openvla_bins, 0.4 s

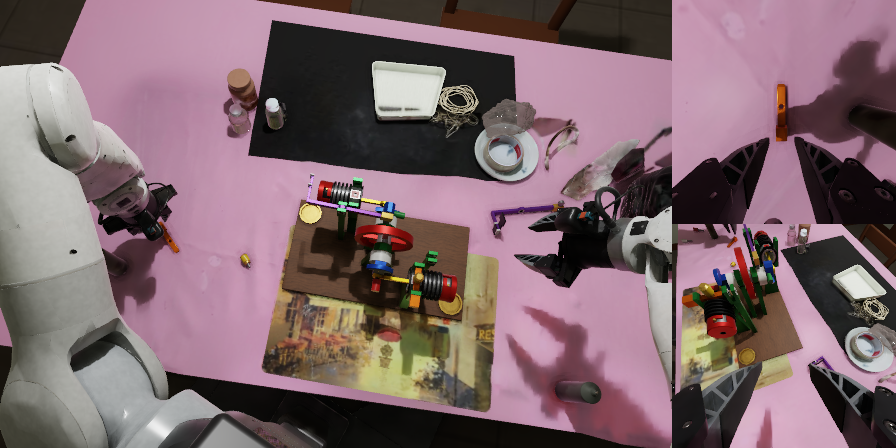R 338 35 785, -48 2 88, 48 -83 28, 56. L -386 -5 968, -8 30 95, -80 55 -24, 31. Camera 960, 0 -33 -95

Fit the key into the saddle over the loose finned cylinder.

128 128 128 128 128 128 177 128 128 132 131 130 127 88
